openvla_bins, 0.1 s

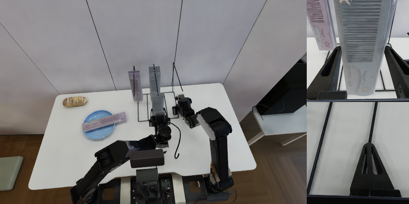R 155 22 1053, -20 -32 93, 97 -20 14, 0. L 25 45 858, -9 -80 59, 100 -9 3, 60. Camera 903, -2 -56 -83

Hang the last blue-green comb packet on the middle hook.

128 128 128 128 128 128 0 128 126 131 128 128 128 50
